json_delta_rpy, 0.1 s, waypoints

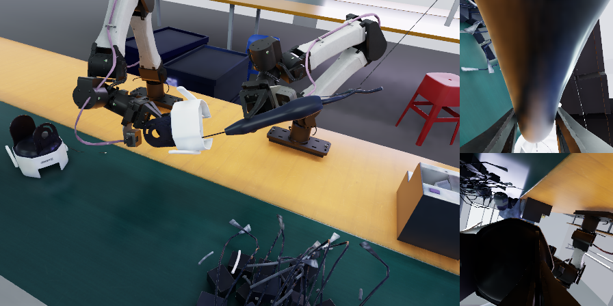R 314 -9 156, -17 94 -30, -91 -26 -31, 3. L 277 208 216, 96 14 -26, 29 -31 90, 35. Camera 881 421 580, -75 -32 -58, -44 90 7

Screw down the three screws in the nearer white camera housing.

{"right": {"position": {"x": 0.1, "y": -0.7, "z": 0.8}, "rotation": {"roll": 0.1, "pitch": -0.1, "yaw": -0.1}, "grip": 0.00}, "left": {"position": {"x": 3.3, "y": -5.7, "z": -4.6}, "rotation": {"roll": -2.3, "pitch": 1.1, "yaw": -2.6}, "grip": 0.00}}
